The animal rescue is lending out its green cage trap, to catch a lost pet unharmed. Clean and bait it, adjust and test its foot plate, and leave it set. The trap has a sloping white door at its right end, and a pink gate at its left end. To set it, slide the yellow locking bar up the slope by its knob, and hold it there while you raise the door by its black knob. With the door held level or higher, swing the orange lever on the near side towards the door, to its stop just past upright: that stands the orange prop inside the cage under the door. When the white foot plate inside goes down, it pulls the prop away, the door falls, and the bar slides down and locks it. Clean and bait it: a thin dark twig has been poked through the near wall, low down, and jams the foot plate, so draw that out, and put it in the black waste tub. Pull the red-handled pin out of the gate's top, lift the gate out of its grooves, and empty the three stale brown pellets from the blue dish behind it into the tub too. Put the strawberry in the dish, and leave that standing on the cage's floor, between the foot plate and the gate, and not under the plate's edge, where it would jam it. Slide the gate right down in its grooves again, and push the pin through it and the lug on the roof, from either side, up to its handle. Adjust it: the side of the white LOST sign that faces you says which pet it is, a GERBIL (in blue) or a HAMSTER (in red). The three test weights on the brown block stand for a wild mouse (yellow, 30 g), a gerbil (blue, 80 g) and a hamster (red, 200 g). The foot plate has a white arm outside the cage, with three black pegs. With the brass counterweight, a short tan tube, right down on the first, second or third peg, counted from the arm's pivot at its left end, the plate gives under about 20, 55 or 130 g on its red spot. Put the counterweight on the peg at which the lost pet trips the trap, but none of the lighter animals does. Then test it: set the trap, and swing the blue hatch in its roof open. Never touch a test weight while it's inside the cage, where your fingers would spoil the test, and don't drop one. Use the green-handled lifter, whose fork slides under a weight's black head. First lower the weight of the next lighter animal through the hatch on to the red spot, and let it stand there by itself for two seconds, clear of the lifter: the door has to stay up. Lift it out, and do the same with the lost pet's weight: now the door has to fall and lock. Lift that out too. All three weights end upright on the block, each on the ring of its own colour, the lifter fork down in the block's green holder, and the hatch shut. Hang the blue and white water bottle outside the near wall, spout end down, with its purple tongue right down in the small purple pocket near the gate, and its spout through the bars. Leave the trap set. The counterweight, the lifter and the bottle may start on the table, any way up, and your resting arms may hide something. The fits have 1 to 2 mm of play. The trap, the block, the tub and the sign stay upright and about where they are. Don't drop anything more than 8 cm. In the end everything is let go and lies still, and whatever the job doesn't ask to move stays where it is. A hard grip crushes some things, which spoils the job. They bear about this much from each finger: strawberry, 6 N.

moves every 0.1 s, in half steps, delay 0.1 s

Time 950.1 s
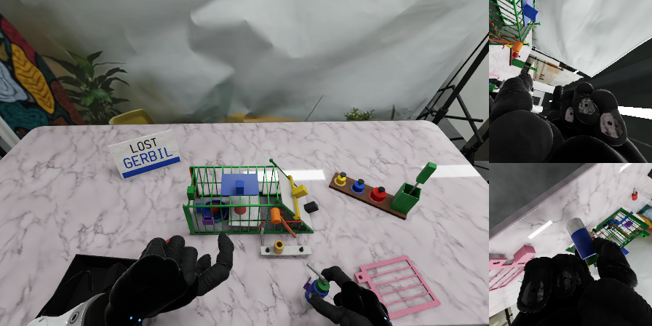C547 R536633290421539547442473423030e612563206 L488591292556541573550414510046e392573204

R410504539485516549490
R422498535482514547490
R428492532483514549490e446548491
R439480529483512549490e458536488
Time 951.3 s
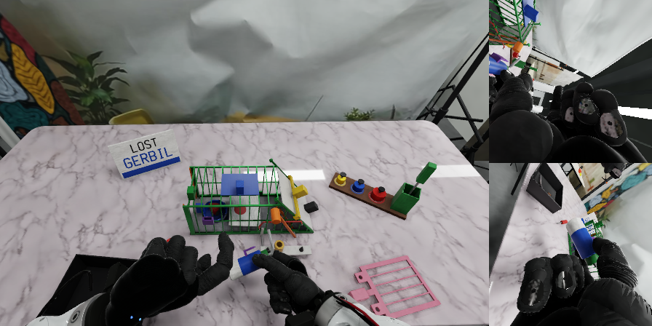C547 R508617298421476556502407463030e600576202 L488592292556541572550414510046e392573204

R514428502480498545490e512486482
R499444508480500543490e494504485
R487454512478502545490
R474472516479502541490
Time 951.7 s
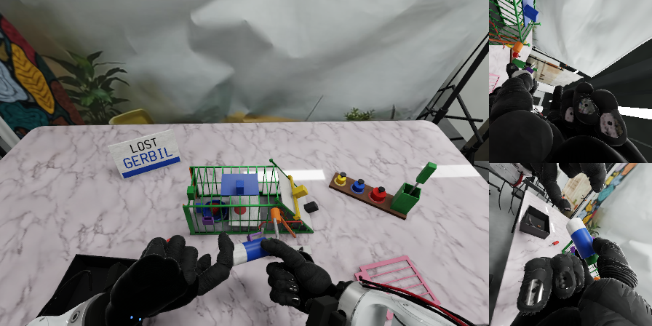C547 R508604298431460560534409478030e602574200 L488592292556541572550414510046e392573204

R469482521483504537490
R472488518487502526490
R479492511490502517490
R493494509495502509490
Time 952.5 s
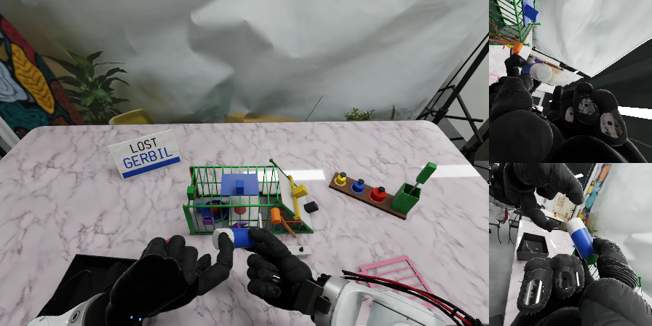C547 R502601301443453567555417489030e595580200 L488592292556541572550414510046e392573204

R500496502
R502496502
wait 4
L506508513506502499500
L514518526510504499500
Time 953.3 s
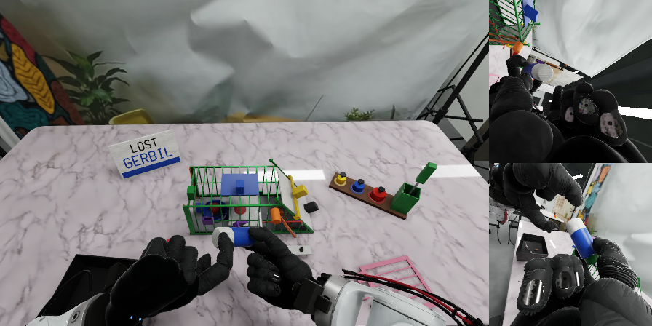C547 R502601301443452567556418489030e595580200 L488592293556540572550414510046e393574205

L521518533506502499500
L525514533
L517506518500500500466
L507502505500500500466
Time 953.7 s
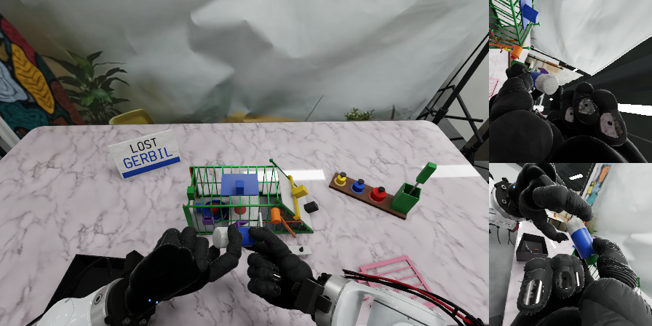C547 R502601301443452567555418489030e595580200 L491595298557538573550413506038e398578208

L502500500500500500486
L502502500500500500488
L502502500500500500488
L500502500500500500488
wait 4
R498500500500500500523
R498500500500500500523
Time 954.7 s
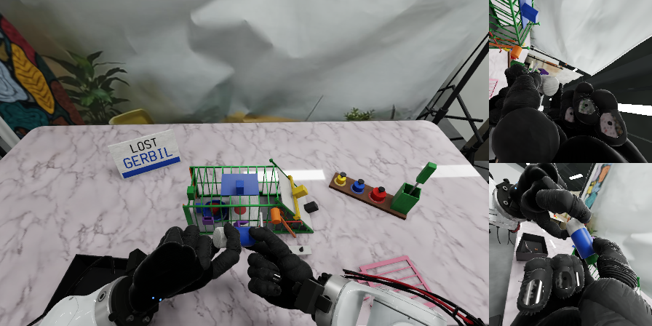C547 R502601301443453567555417489031e595580200 L491595299557537573549413506029e398579209

R498500500500500500516
hold
hold
hold
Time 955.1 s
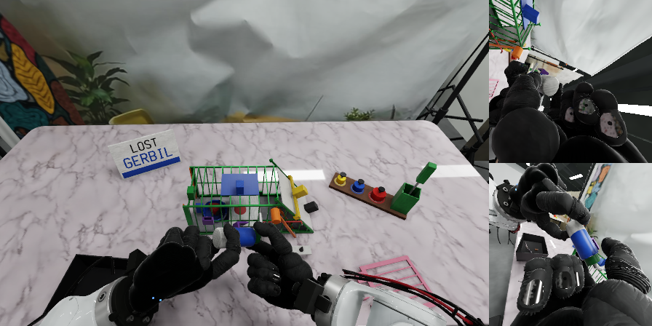C547 R502601301443453567555418489047e595580200 L491596299557538573550413506029e398579209

hold
R516512484
R530524466
R545534457507498493500
R549532457515496490500
R559530460528490482500 L498506502497500510490
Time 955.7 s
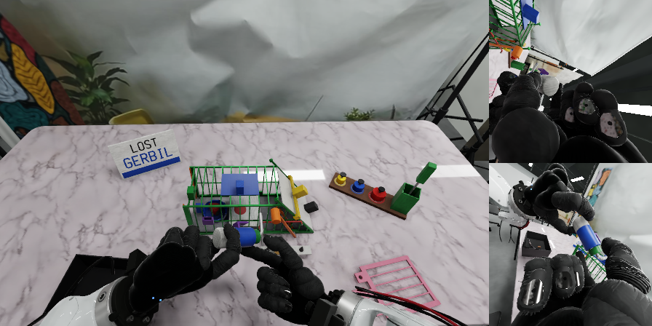C547 R507604295442450564555418485047e599576196 L491596299557538573550413506029e398579209

R565528461539486476500 L497514505493502521490
R568528466543484474500 L491522505489502536490
R564530469541482474500 L487526510488500546490
R561530473541482472500 L487526510486502548490
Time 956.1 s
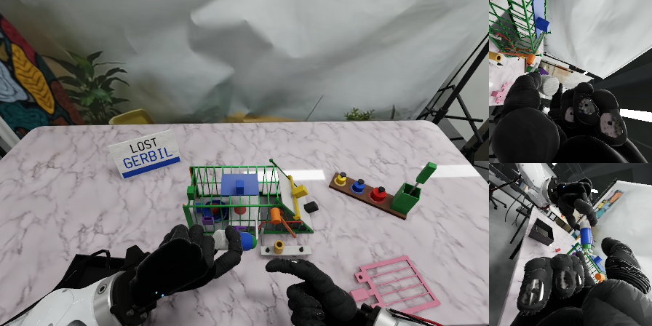C547 R518608287429444542545417466047e607568195 L491600300549553570565425512029e394575210

R560528478543480472500 L487526510487502550490
R554528482543478472500 L487526510487502550490
R551528487541478472500 L489526512487502550490
R545524492538478470500 L490524514489502550490
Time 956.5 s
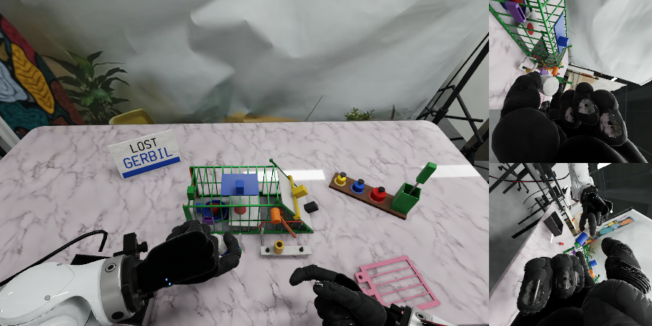C547 R529613282414450513537423448047e611563198 L488607301526574562587455519029e389569215

R544524494538476470500 L492522515488502548490
R540524497538474470500e504496518 L493520519490500544490
R536524501538474468500 L495514523491500538490
R533522506536476469500 L488508542494502527490
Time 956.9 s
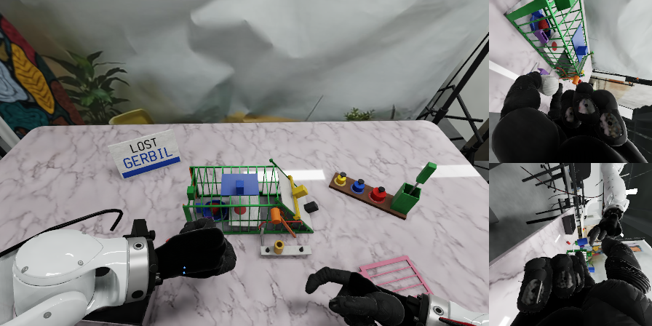C547 R536618280406470484533433434047e613562202 L485614304498585553597489521029e390569223

R529520508536476467500 L476504562497502519490
R527522508536476465496 L471502567499498510490
R526520511534474465500 L475498556
R522520511532474465500 L486498530
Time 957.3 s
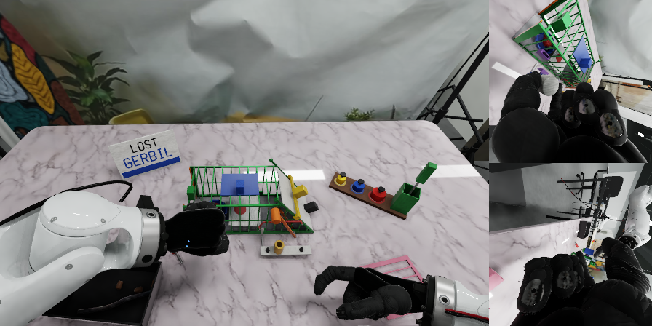C547 R541623280407499463531443424047e614561205 L482615313489586551598500520029e393570230

R518520514531476463500 L494500513
R516518514531478463500
R514518514531478461500
R514518514531478459500
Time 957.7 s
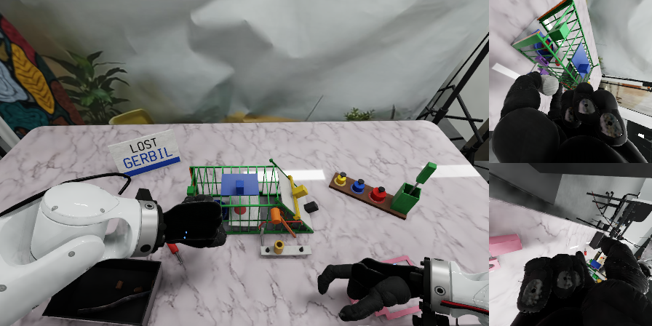C547 R545628283419533451531453417046e615559208 L480615316489585551598500521029e393570232

R512518514531480459500
R512518516529482460500
R510518515529482460500
R510516515531484459500
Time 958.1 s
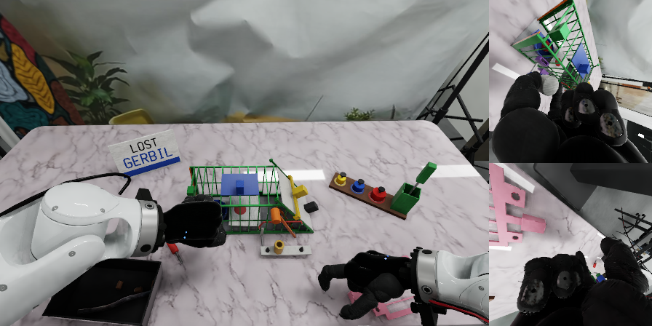C547 R548633286441565452529462412046e616557210 L480615316489585551598501521029e393570232

R510514515528486458500
R514516510528488458500
R514514510530488457500
R517514508530490457500
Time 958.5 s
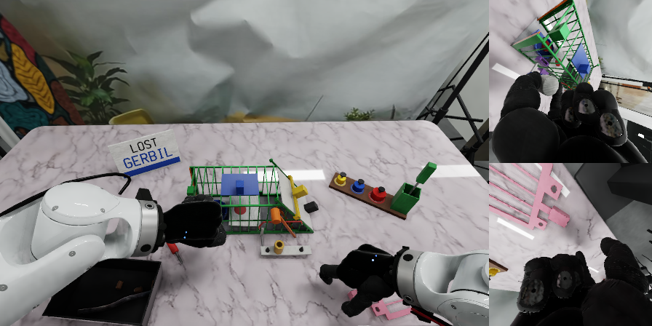C547 R552637290470589465527473408046e616557210 L480615316489585551598501521029e393570232

R519516505529494460500
R522516501531496459495
R524514499531496459495
R521512493526498466500
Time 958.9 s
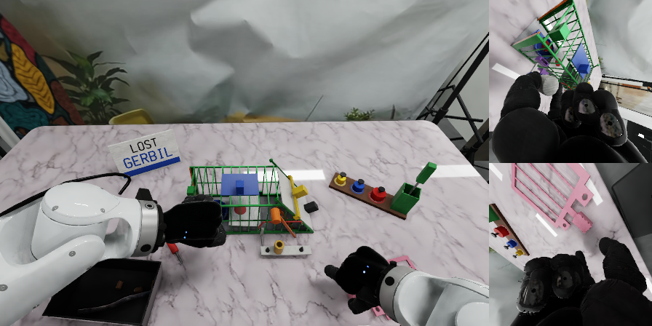C547 R558639293502599488525488404042e616557209 L480615316489585551598501521029e393570232

R519512491522500473500
R513510492514500482500
R507510491507500489500
R506504497503500495500
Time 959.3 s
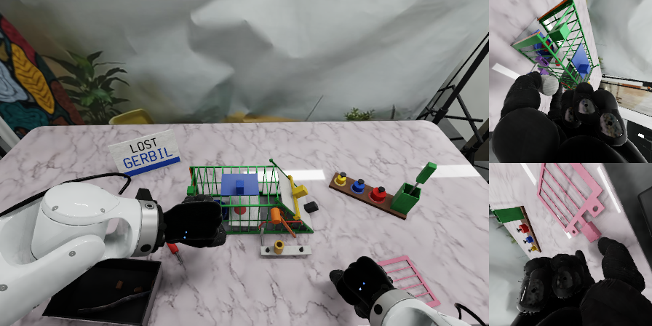C547 R561640292519598502524498403041e615559207 L480615316489585551598501521029e393570232

R503504495
hold
R504500499
hold
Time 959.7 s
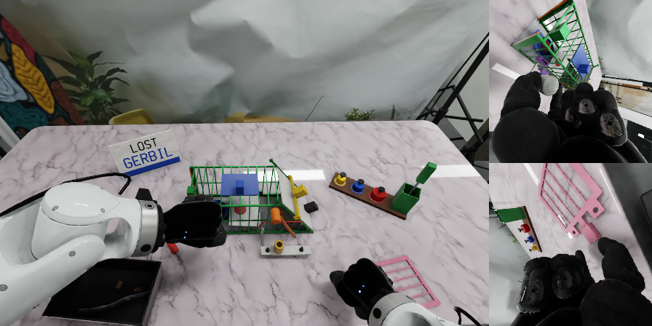C547 R562641292520598503524498403041e614559207 L480615316489585551598501521029e394570232

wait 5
L500498514500500502490
L500498526501498504490
L500498532
L500498530
L499500518
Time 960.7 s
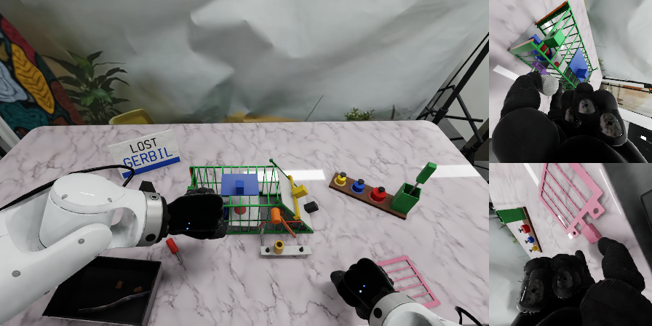C547 R562641292520598503524498403041e615559207 L480615320487585551598502521029e395570235

L499500508
hold
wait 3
L500506498
L500512498500498502490
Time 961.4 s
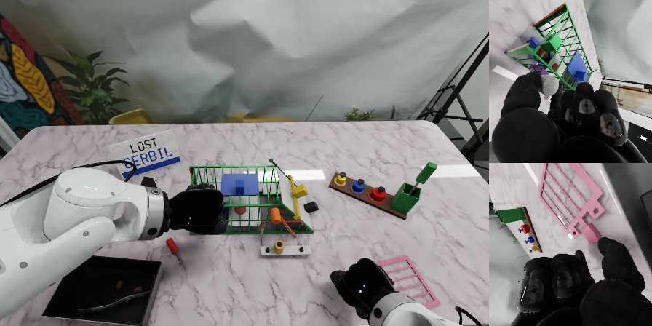C547 R562641292520598503524498403041e615559207 L480615322487585551598502522029e396571236

L500516500
L502516498
L500514500
L500514498
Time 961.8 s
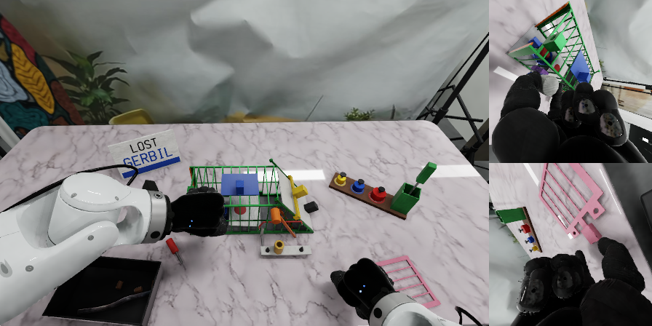C547 R562641292520598503524498403041e615559207 L480617322486585551597503522029e396571236

L500516498
L500514498
L500514498
L500516500
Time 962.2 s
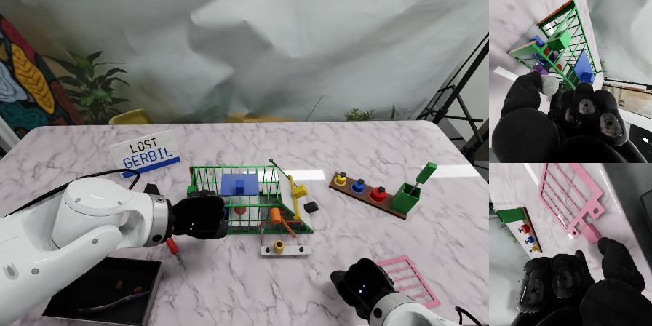C547 R562641292520598503524498403041e615559207 L480620322486585551597503522029e397571236

L500514500
L500508498
hold
hold
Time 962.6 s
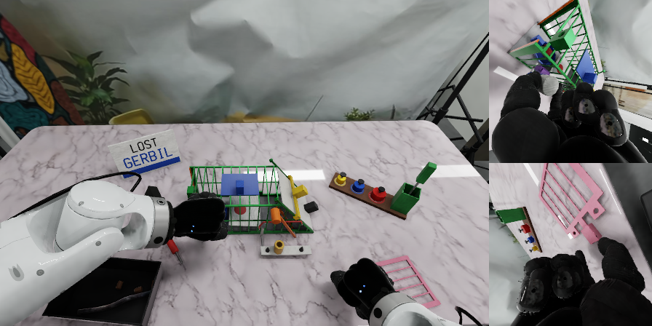C547 R562641292520598503524498403041e614559207 L480621322486585551597503522029e397572236

hold
R504518501 L500502498500500500524
R508536501 L500502498500500500524
R508546501 L503486490498500500516
R504544501 L505466481
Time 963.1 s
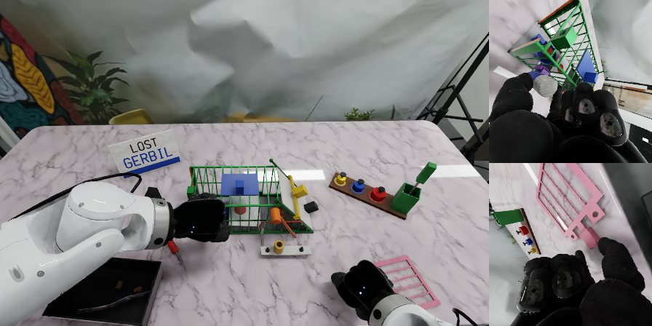C547 R563645292520598503524498403041e614561206 L480621322486585551597503522046e397572235

R502526502502500500469 L507456479
R498510500502500500469 L505460481
R496502501500500500489 L501478490
R496502499500500500493 L500490498
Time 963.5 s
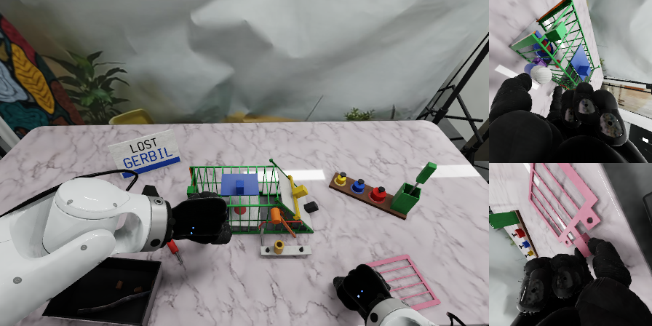C547 R564649293521598504524499403020e612563206 L482615318486585550597503522048e396571234

R496500499500500502493
R496500499500500502493
hold
hold
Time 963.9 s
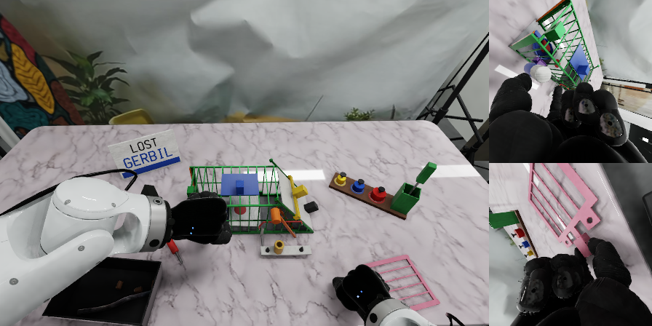C547 R564649292520598504524499403020e612563206 L482614318486585550597503522048e395571233

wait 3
R500474500 L485508478493496493500
R500448500 L472516457484492486500
R492426513502500502490 L440542460472484484494
R481420521503502504490 L420558475465476483494
R459404538504504512490 L400572510464466487494
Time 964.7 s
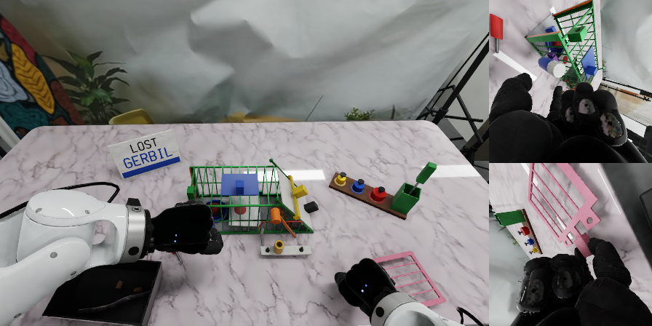C547 R562640293518598502522498403020e615559207 L475618311493593537595496530046e391569228

R442390550505506520490 L397578530464464489500
R432382560505506524490 L405574541466464491500
R425384559506506527490 L415568542468466490500
R421384559506504529490 L440548533477476491500
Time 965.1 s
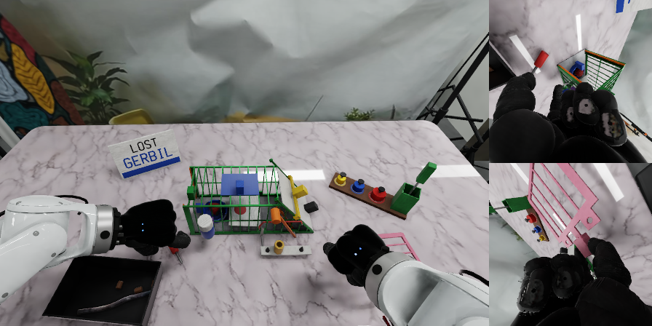C547 R551620300505600501518500402020e613561211 L456633316495599511585498552041e391569226

R419386558506502531490 L457534524483482492500
R417386558507500533490 L482516513491492495500
R417388556507500535490 L493506507
R413392556505500538490
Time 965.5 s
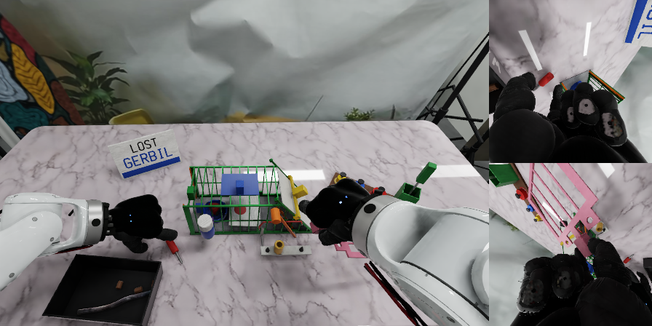C547 R535600310482598502516505401020e607568220 L448638320498600501579501561041e393571228

R411396555503498540490e436542561
R407400555504498544490
R404404554502498546490
R400412552501498548490
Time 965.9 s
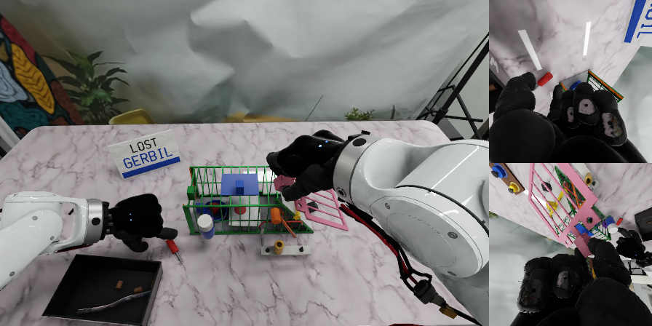C547 R516582319455589502515510402020e595576231 L448638320498600501579501561041e393571229

R396416551501496550490
R390428550497496551490
R388436552495498553490
R380450553491500554490
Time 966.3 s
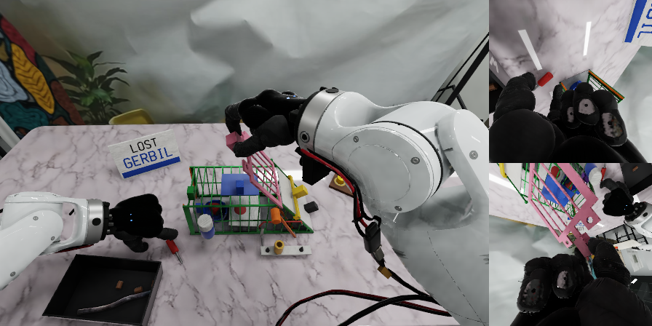C547 R495567329427568500513514402020e579581241 L449638320498600501579501561041e393571229

R376466551487500554490
R382486549483502549490
R393500545479504541490
R422506531483504527490
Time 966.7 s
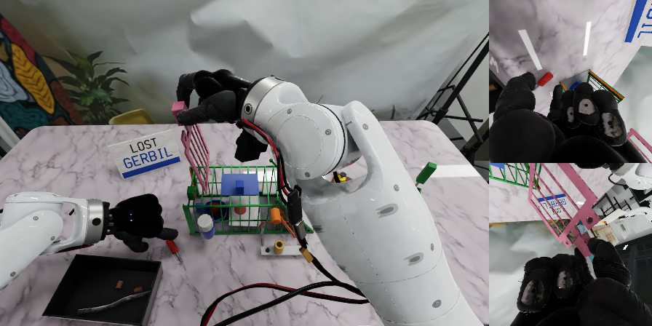C547 R473561339407537497507508401020e559584245 L449639320498600501579501561041e393571229

R446508522488504518490 Le492492503
R477520511495502509490 Le492492503
R495534505 L496500501
R502540502
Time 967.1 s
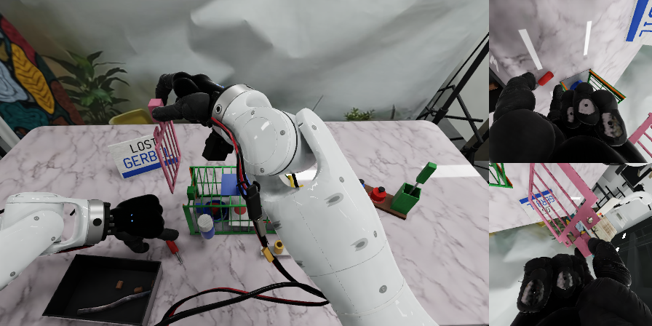C547 R464564343404526496504502400020e550584246 L449639320499600500580501560041e392570229

R504540501
R504526499
R502512500
R502502502
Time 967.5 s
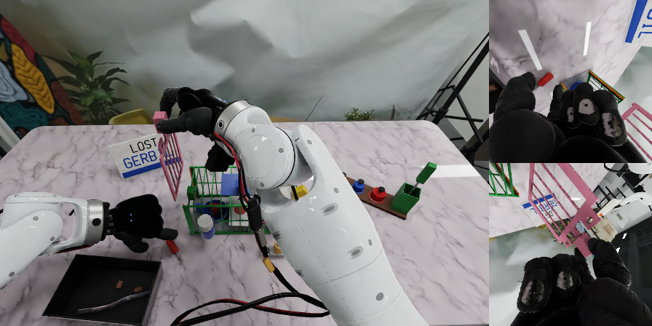C547 R464570343404526496504502400020e550585244 L448639320498600501579501561041e392570229

hold
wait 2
R513504504
R525508507
R529512506
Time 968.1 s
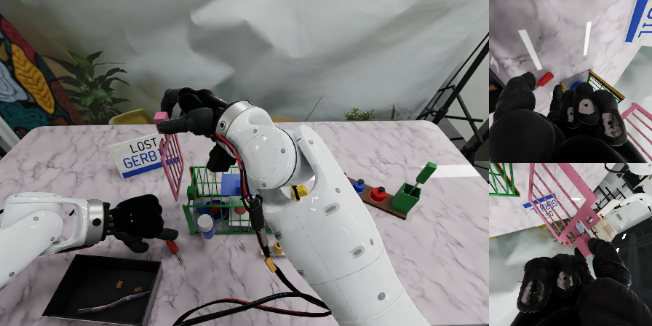C547 R465570343404527496505502400020e551585244 L449639320498600501579501561041e392570229

R523514505
R510508503
R506504501
hold
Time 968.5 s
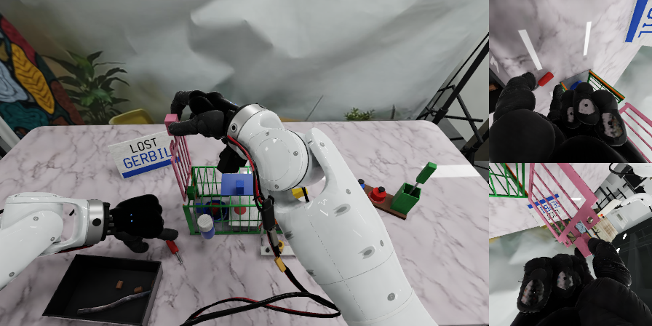C547 R469572344404527496505502400020e553586243 L449639320498600501579501561041e392570229

hold
hold
hold
R502500500498500500490
R502502500498502502490
